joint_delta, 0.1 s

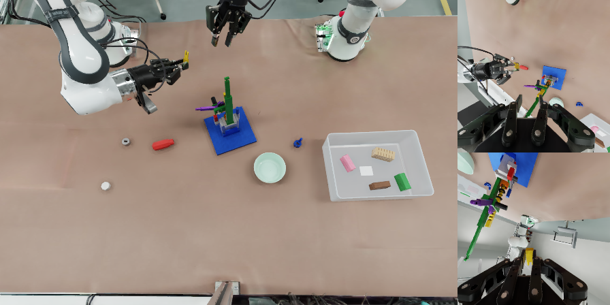R joints 30 3 -9 -132 70 91 25, 302 -126 310, -56 78 -26, -73 -62 -29, 17. L joints -72 -13 6 -127 23 141 73, 295 6 394, 40 -32 -86, -38 79 -47, 40. Camera 871 50 1022, -35 -4 -94, 0 100 -4

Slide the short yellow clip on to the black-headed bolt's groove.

R491511494512524472487483 L481594499615420469527501
